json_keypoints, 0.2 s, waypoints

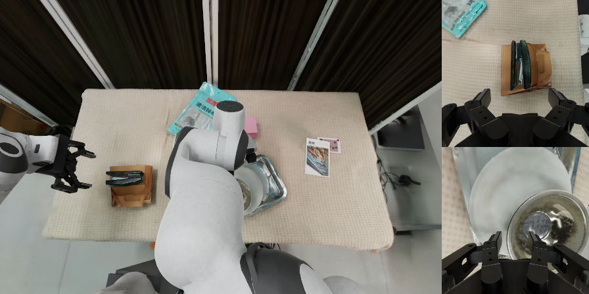R 375 -24 54, -38 -1 -92, -85 -39 35, 40. L 355 390 175, 5 -41 -91, -99 -11 0, 85. Camera 182 -13 877, 37 2 -93, 6 -100 1
{"right": {"points": [420.3, -22.3, 165.0, 400.2, -11.9, 43.4, 348.9, -35.3, 64.8]}, "left": {"points": [348.9, 439.2, 284.8, 302.7, 384.4, 175.1, 407.0, 396.1, 175.6]}}

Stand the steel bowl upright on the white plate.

{"right": {"points": [423.4, -23.1, 152.0, 387.1, -19.6, 37.3, 369.8, -27.9, 44.3]}, "left": {"points": [346.0, 443.2, 293.3, 298.7, 387.2, 184.8, 402.8, 398.2, 184.3]}}
